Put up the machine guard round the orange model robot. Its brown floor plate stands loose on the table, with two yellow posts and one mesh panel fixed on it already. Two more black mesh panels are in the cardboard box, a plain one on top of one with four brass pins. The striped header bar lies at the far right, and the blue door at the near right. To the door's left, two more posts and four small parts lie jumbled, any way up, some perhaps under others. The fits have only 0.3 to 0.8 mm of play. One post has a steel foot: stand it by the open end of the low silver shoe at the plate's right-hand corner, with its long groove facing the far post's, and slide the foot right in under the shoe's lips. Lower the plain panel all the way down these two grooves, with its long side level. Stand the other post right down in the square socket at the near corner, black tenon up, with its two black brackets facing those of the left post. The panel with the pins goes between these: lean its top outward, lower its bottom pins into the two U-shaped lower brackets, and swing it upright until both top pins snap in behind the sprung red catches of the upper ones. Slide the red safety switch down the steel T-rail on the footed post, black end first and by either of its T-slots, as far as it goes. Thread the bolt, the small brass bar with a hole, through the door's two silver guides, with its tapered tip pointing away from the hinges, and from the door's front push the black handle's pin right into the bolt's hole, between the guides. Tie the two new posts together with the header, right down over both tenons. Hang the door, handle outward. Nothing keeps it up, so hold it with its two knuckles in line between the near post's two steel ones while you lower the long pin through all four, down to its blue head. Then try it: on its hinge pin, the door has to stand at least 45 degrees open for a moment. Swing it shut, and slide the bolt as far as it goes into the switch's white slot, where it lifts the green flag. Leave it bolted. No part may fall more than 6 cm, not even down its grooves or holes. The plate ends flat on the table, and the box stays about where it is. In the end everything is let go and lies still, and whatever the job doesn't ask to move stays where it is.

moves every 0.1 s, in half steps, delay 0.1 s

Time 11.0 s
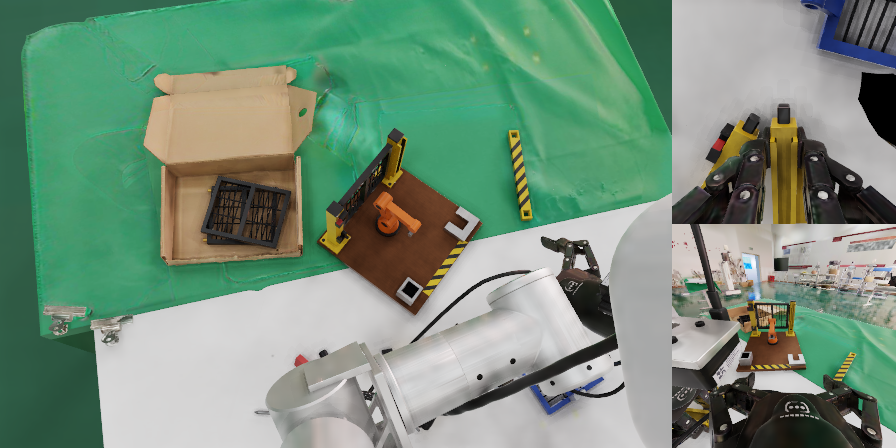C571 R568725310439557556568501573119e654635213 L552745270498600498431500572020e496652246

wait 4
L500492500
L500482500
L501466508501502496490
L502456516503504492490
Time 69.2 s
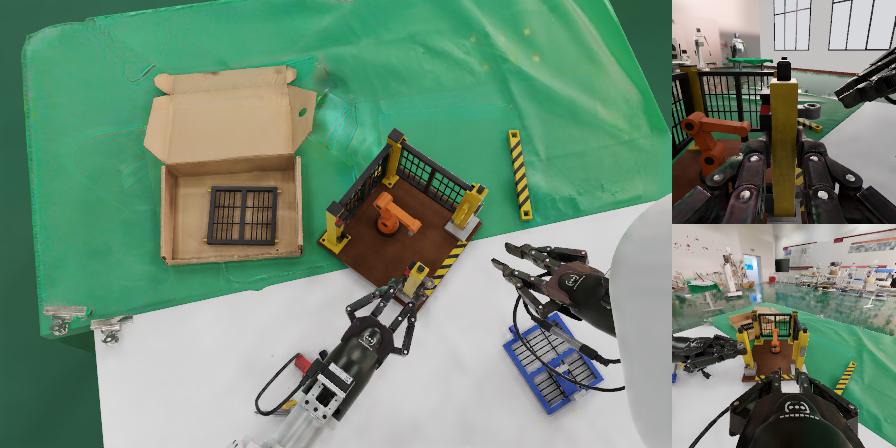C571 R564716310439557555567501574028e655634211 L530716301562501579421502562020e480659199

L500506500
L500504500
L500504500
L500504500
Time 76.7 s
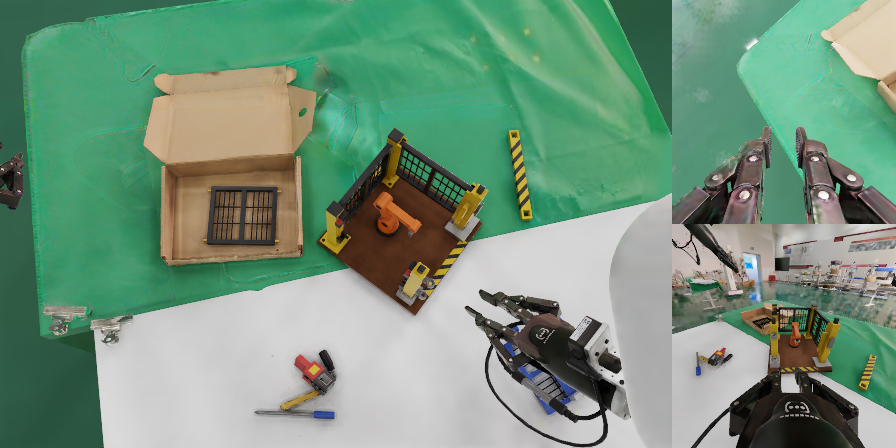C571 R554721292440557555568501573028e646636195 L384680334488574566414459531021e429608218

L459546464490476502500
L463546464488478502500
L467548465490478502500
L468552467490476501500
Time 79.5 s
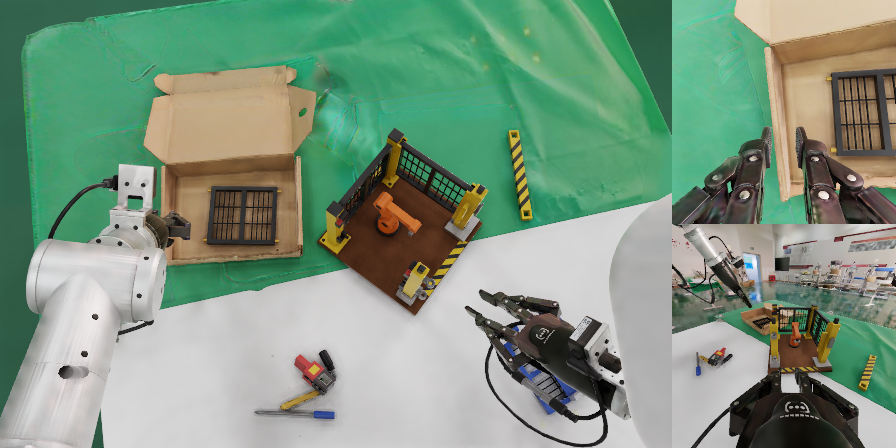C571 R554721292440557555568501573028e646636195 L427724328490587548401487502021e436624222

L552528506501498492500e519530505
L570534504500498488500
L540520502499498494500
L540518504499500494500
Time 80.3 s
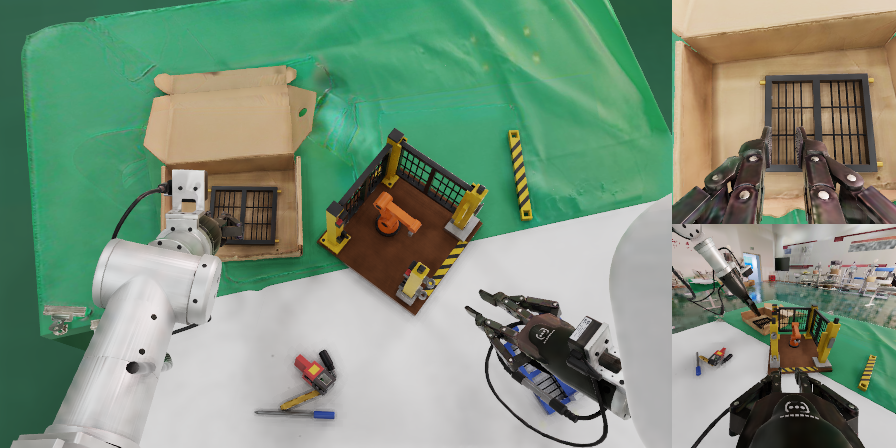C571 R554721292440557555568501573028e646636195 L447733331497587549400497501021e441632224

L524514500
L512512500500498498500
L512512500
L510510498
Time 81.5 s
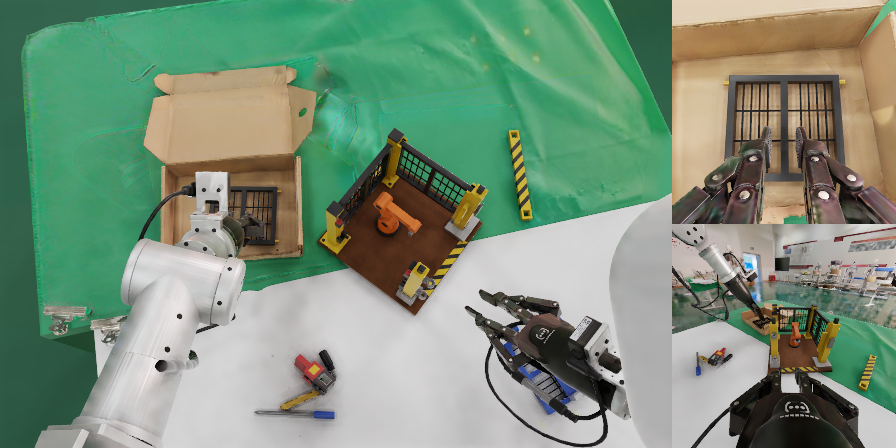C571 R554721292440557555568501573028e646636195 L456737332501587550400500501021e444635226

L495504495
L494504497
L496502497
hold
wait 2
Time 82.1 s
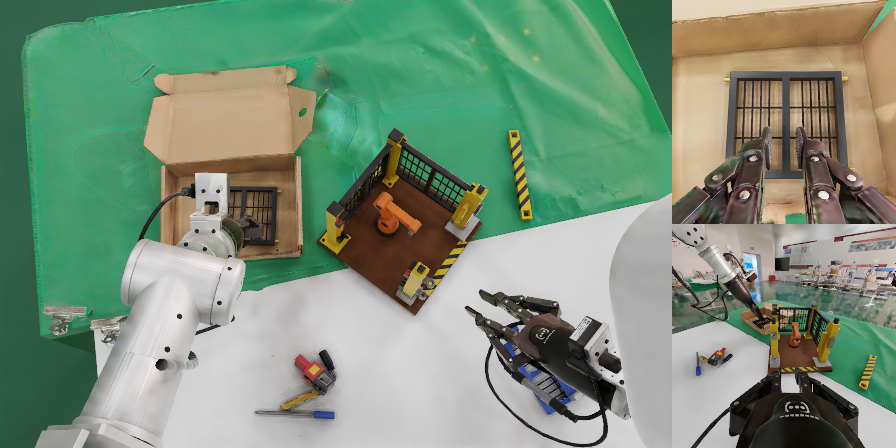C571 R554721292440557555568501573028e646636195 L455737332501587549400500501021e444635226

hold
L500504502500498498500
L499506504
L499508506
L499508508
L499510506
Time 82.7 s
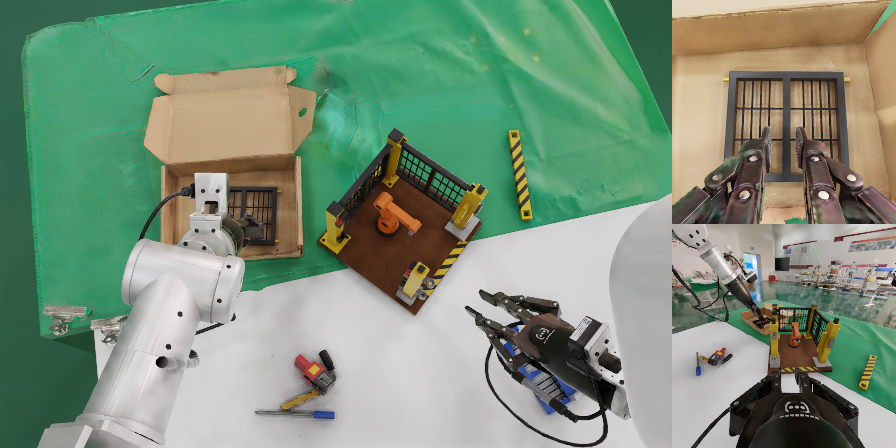C571 R554721292440557555568501573028e646636195 L455739333501587549400501500021e445636227

L499506504
L499506504
L501508508
L501508508
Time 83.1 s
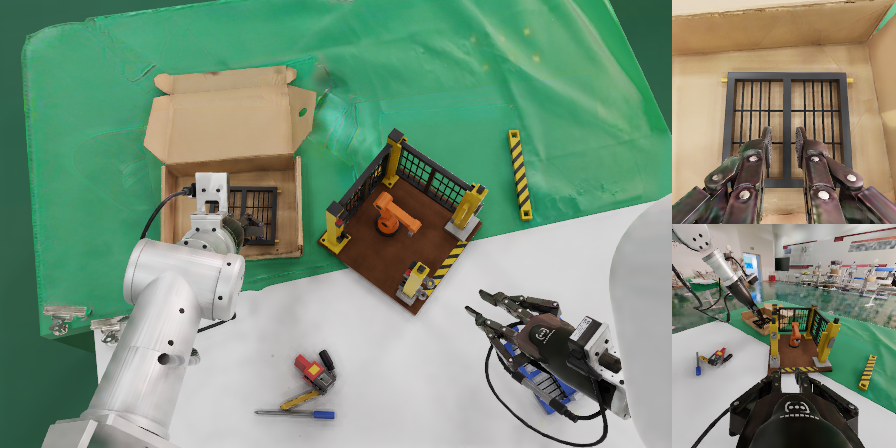C571 R554721292440557555568501573028e646636195 L455740334501587549400501500021e446636228

L501506508
L499506508
L499506506
L499504506
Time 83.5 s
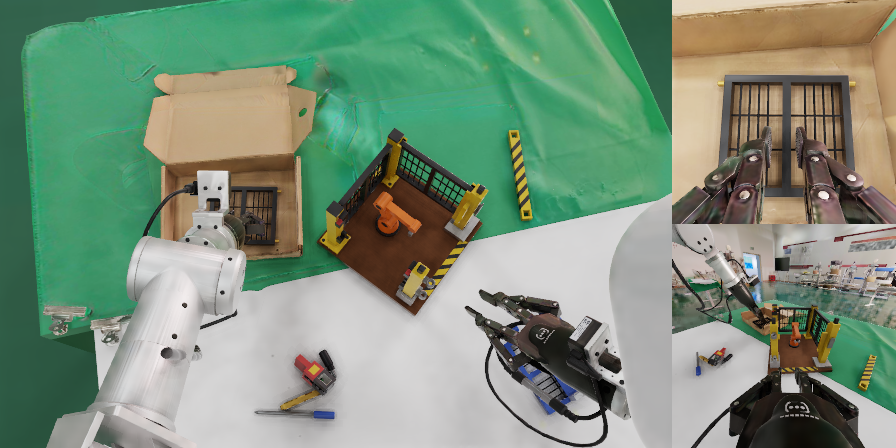C571 R554721292440557555568501573028e646636195 L455741335501587549400501500021e447637229

L499504506
L501502504500500500490
L500500502500500500490
L500500500500500500493
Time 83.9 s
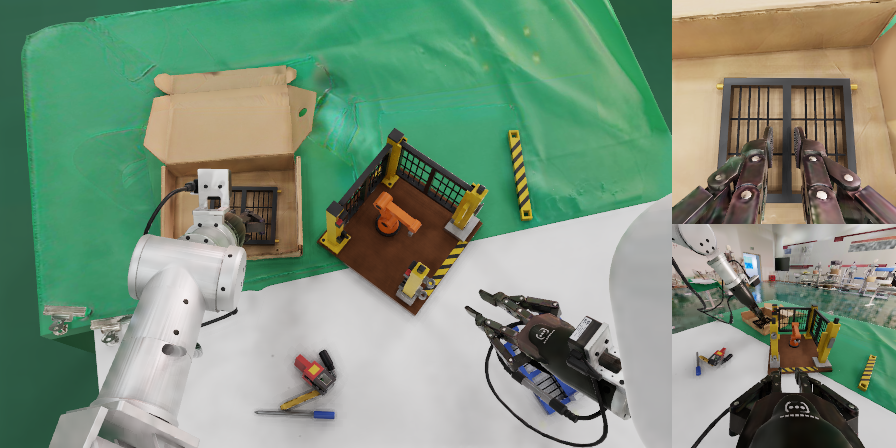C571 R554721292440557555568501573028e646636195 L455742336501587549400501500013e448637230

hold
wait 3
L498502500
L498504500
L500506498
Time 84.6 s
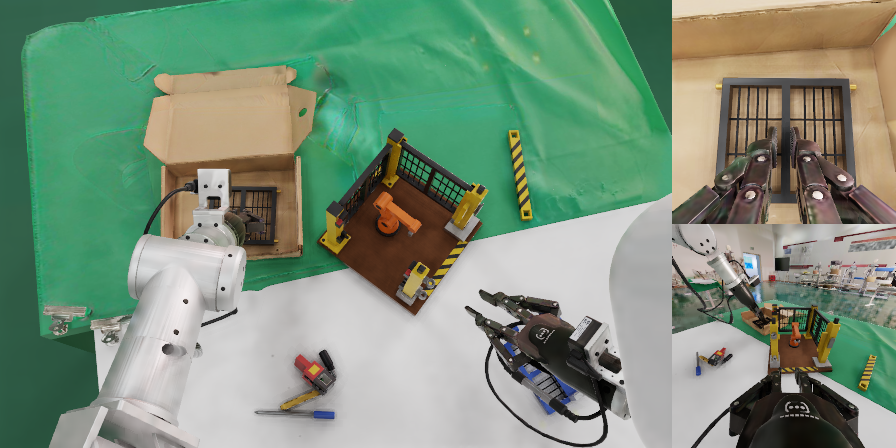C571 R554721292440557555568501573028e646636195 L455742336501587549400501500012e448637230

L502508498
L502508500
L502506500
L502504500500500500488
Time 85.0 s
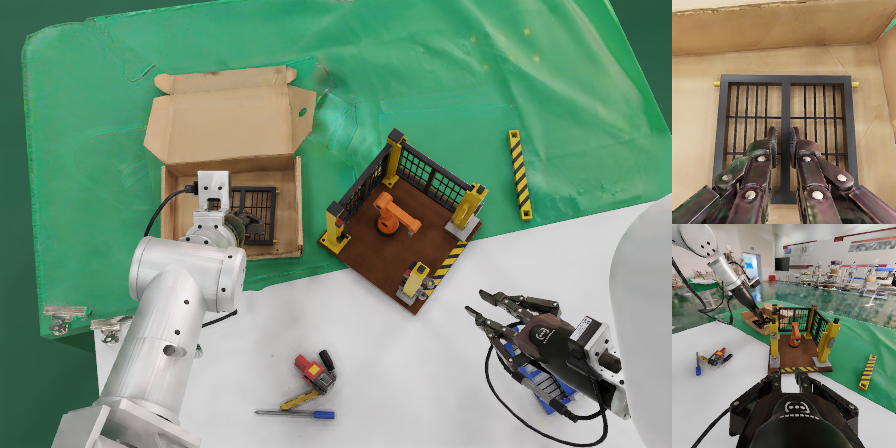C571 R554721292440557555568501573028e646636195 L455743335501587549400501500012e448638230

L502502500500500500488
L502502500500500500492
L502502500500500500492
L502502500500500500492
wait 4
L500486498
L500470498
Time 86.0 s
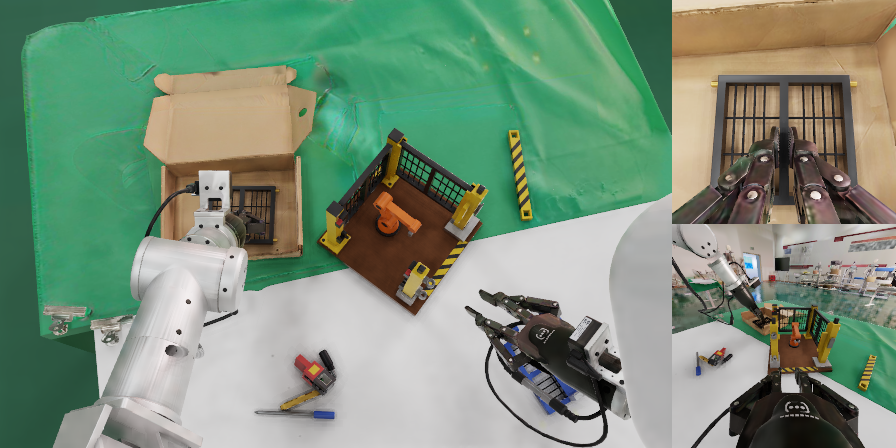C571 R554721292440557555568501573028e646636195 L455743336501587549400501500008e448637230

L498442502
L497424506
L499416510
L501418506504502501492
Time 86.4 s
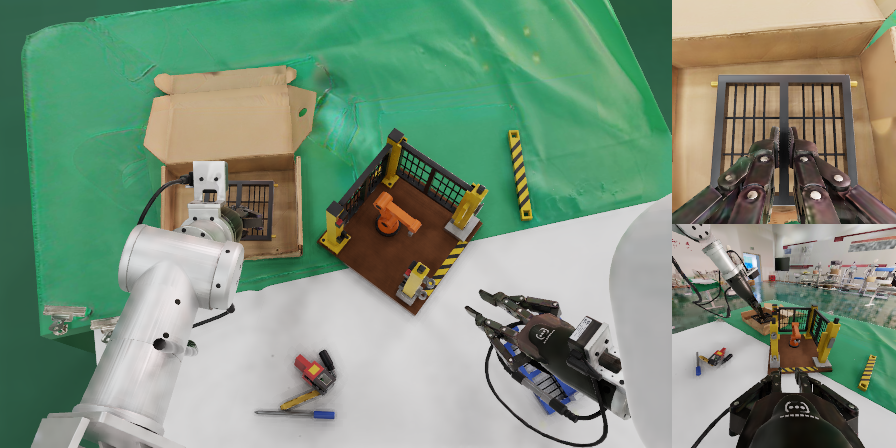C571 R554721292440557555568501573028e646636195 L455731335501588548400501500008e443633228

L505424505506510503492
L506432501505516507492
L510444498506524511492
L517450494510530514492
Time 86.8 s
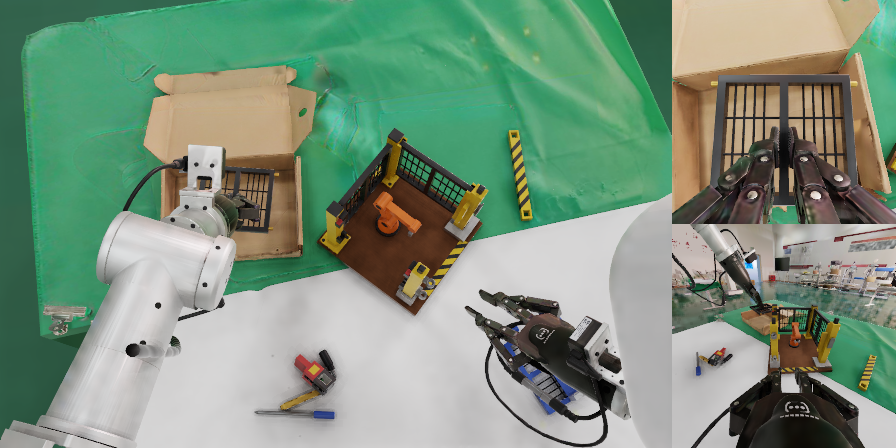C571 R554721292440557555568501573028e646636195 L457717334502586551401496511008e439628225

L520456491510532514492
L520460489508534515492
L518460488510534516492e486482474
L520458491510534514492e486480472
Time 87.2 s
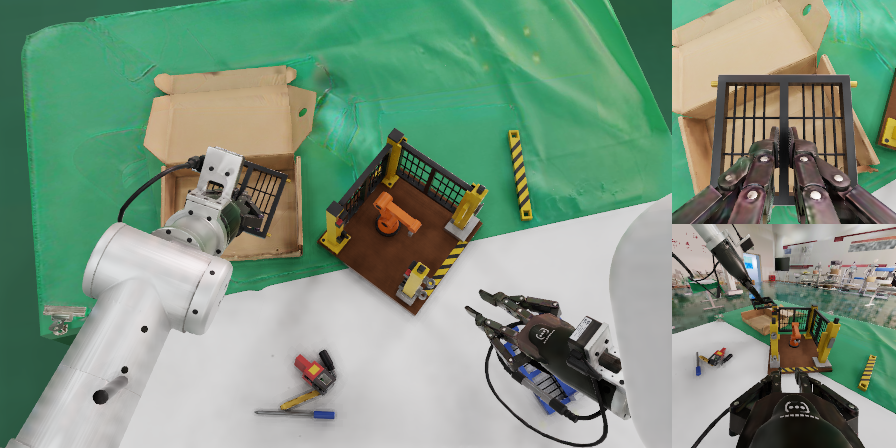C571 R554721292440557555568501573028e646636195 L460710332506583555406485532008e435623221

L518460488510532514492
L515458492510532516492
L520460489510534516492
L520458491510534514492
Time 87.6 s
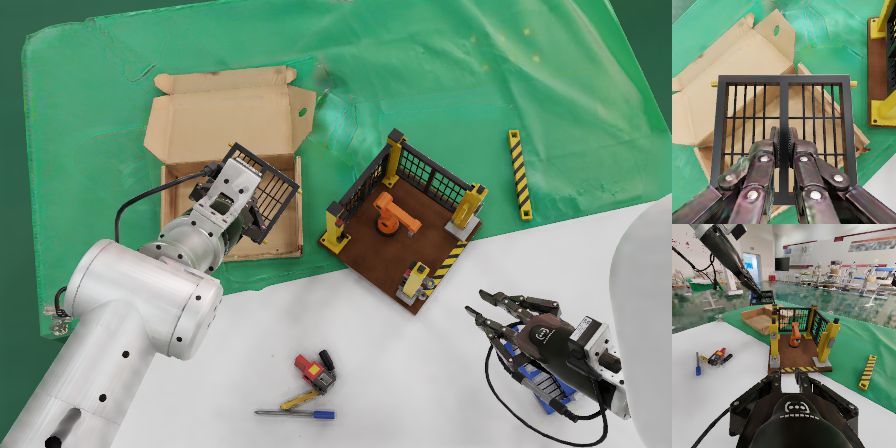C571 R554721292440557555568501573028e646636195 L465703330511580558419473552008e432618216

L518462490510532514492
L515464492512530516492
L518470490513530518493
L520478487513530518493
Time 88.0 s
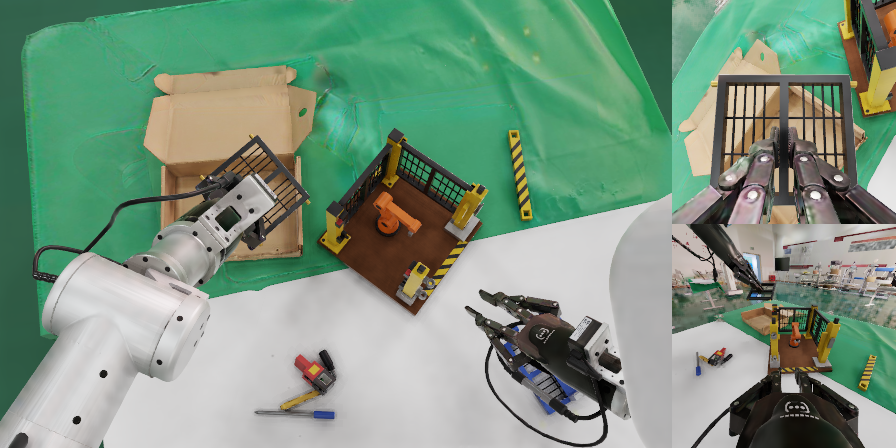C571 R554721292440557555568501573028e646636195 L469695328516577562438460567008e430612212

L520486485513530518493
L518488487513530518493
L520490487513530518493
L520488487515530518493
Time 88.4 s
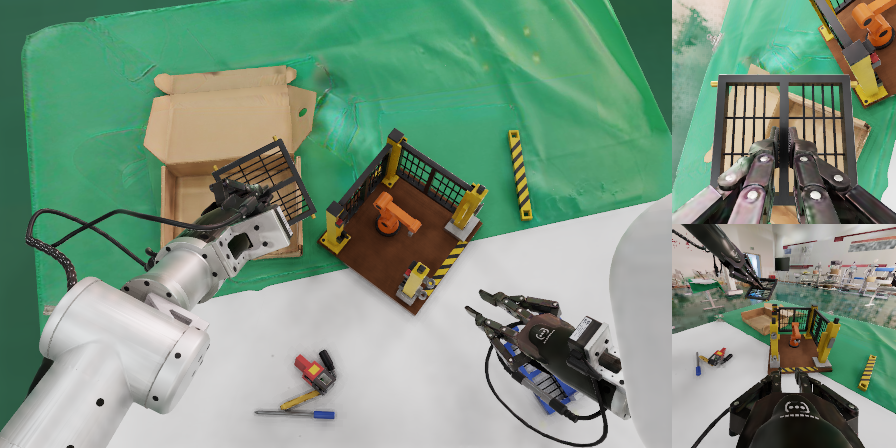C571 R554721292440557555568501573028e646636195 L473692325521573566463444574008e428607207

L520488487515530518492
L518490487513528518492
L518490487514528516493
L520488487515530518493
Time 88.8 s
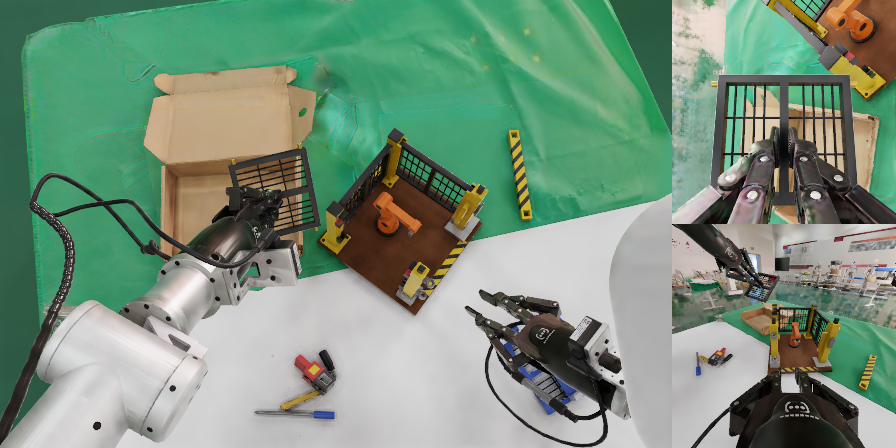C571 R554721292440557555568501573028e646636195 L477690323525569568485433573008e427603205

L516490486515528518493
L520490487515528518493
L518494487515526518492
L520496487515526518493
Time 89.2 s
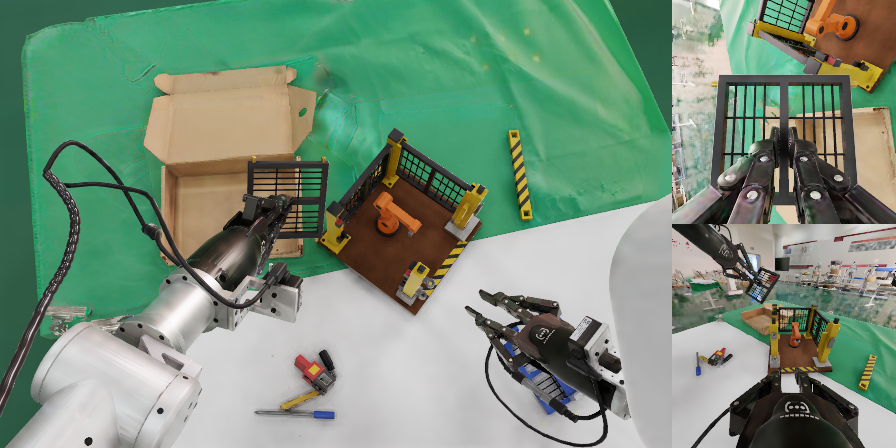C571 R554721292440557555568501573028e646636195 L481688321531565570511425565008e427600203

L518502487517524519492
L518502488519524519493
L520508485519524521492
L518508487519522521492
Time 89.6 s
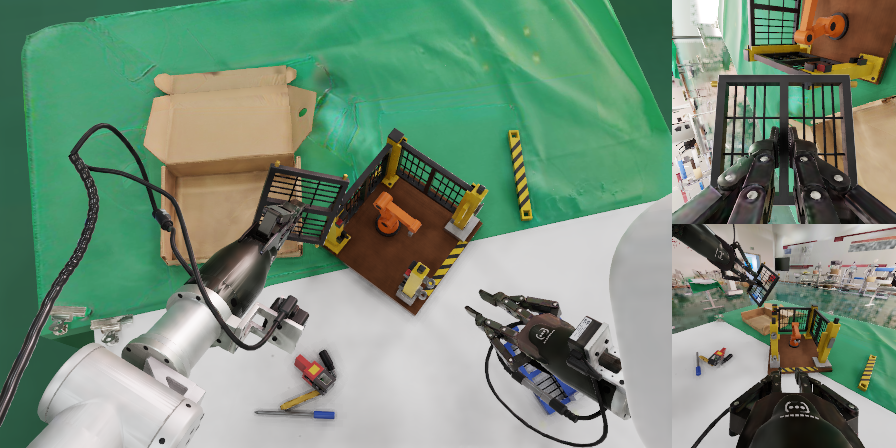C571 R554721292440557555568501573028e646636195 L485688318535560572534420550008e427599202

L518508487519522519492
L520508487521522519492
L518508487519522521493
L518508487519522519493
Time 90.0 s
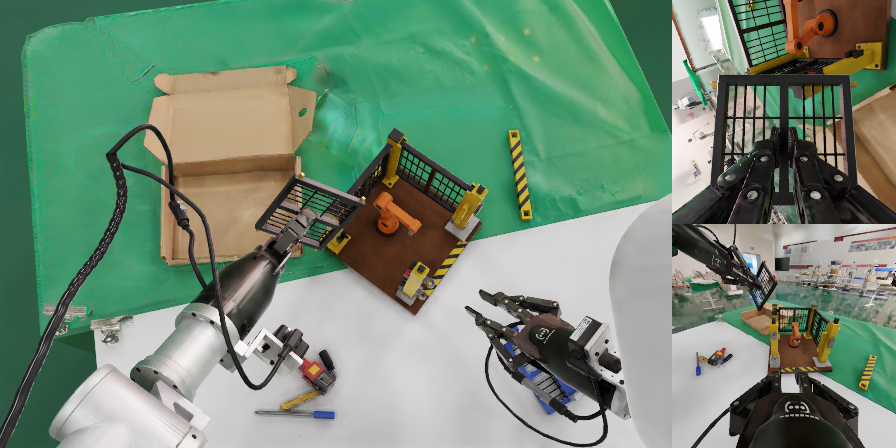C571 R554721292440557555568501573028e646636195 L489689316539554574554421530008e428602200

L520506489521522519493
L520510487519522521492
L520510487519522519493
L518510488521522519493
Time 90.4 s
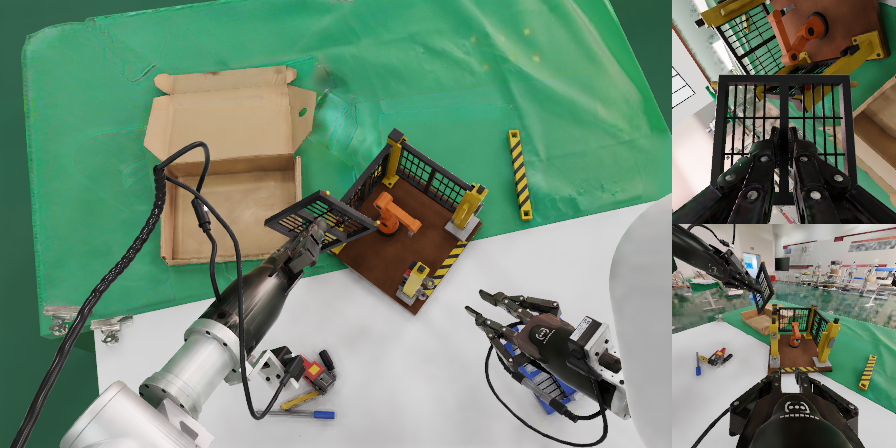C571 R554721292440557555568501573028e646636195 L494691313544549575570429504008e429606198

L518520488521520521493
L518526488523518522492
L518528490525516520493
L516534488523516520492
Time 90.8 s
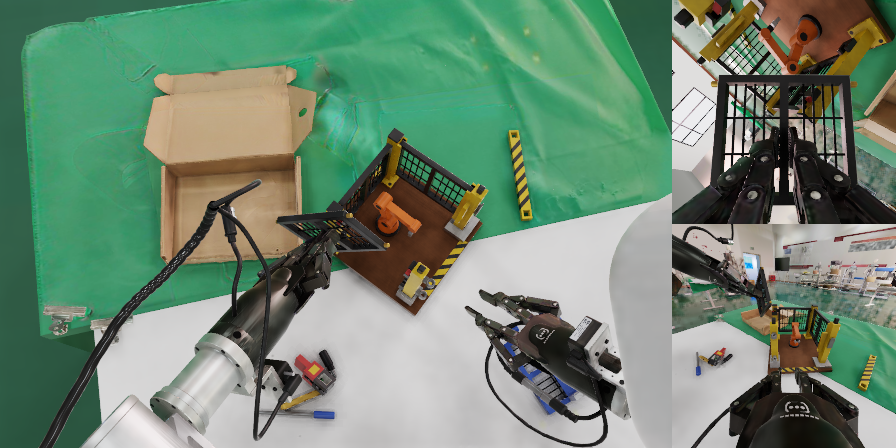C571 R554721292440557555568501573028e646636195 L498696310548543577580443481008e431613196

L516534488523516520492
L518534490525516522492
L518534488525516522492
L516532490525514520493
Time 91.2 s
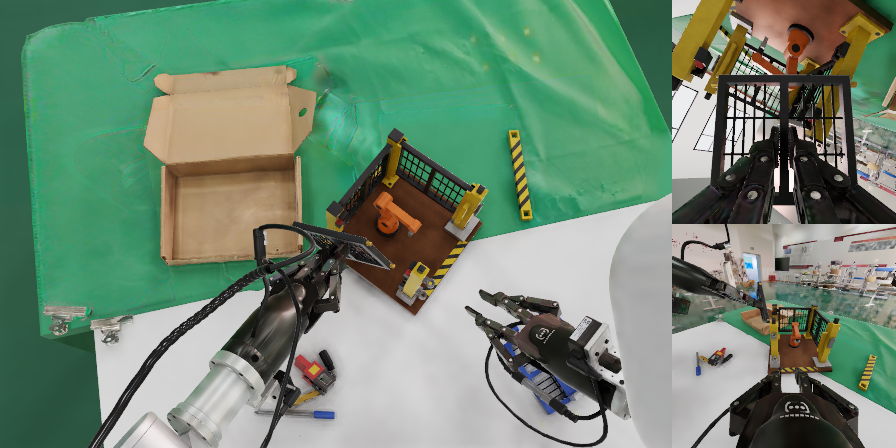C571 R554721292440557555568501573028e646636195 L501702308551537577584460464008e435622194

L516534490523514520493
L513532492521514519493
L507520497514510512492
L506514499513506510493
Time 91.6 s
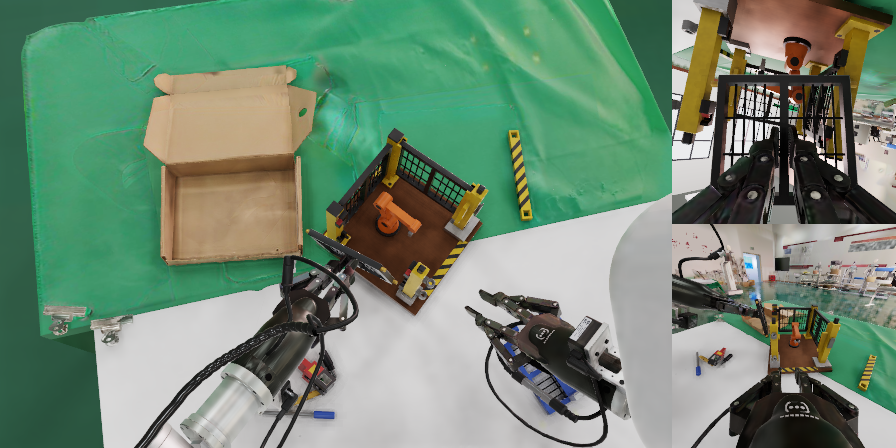C571 R554721292440557555568501573028e646636195 L505709306555532577584480449008e440630193

L508512497515508510492
L508512497511508508493
L502512500509506507493
L504506501509504507492
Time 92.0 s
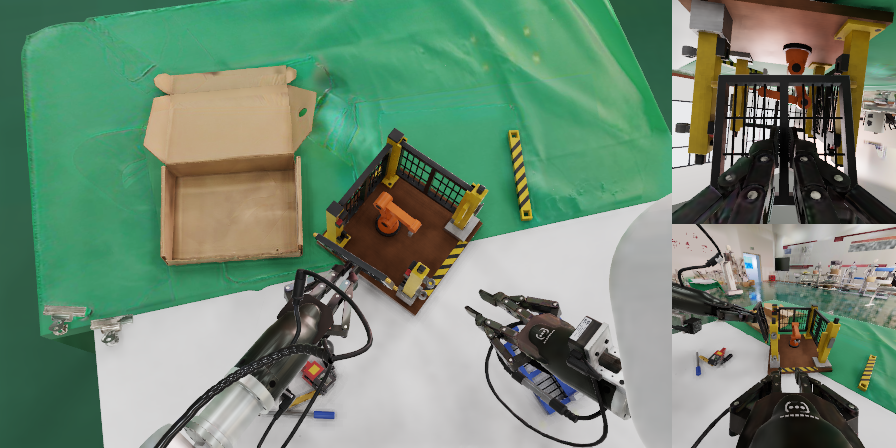C571 R554721292440557555568501573028e646636195 L506712305557529577582490443008e443634194

L504508499507504507492
L506506499507504505492
L504506501507504505492
L504504501505504505492
